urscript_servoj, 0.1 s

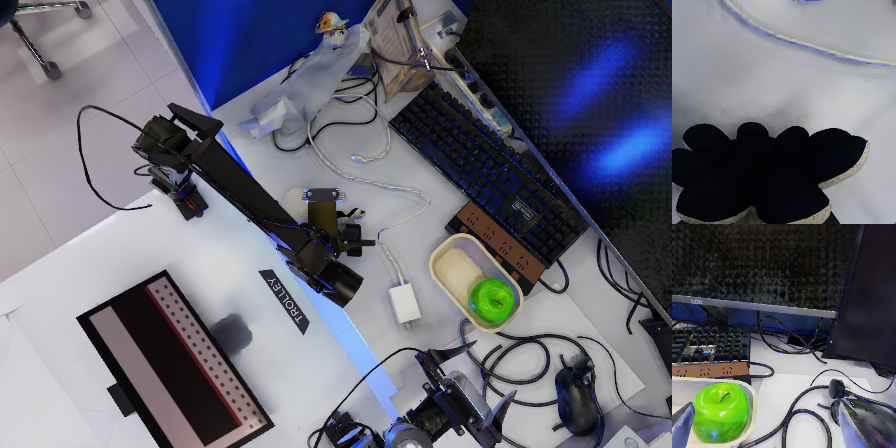R joints 0 2 2 -1 1 -5, 246 -302 176, 100 1 -5, 1 -100 9, 88. L joints -70 110 68 -52 -38 -125, 207 38 37, 53 26 -81, 72 -63 28, 46. Camera 76 -142 960, 14 21 -97, 82 -58 -1
servoj([0.0071, 0.0291, 0.0430, -0.0161, 0.0094, -0.0885]) # right
rq_move(0) # right
servoj([-1.2278, 1.9201, 1.1888, -0.9043, -0.6647, -2.1842]) # left
rq_move(122) # left

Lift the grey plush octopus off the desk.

servoj([0.0577, 0.0437, 0.0717, -0.0406, 0.0512, -0.0717]) # right
servoj([-1.2265, 1.9076, 1.1976, -0.9248, -0.6646, -2.1825]) # left
rq_move(253) # left
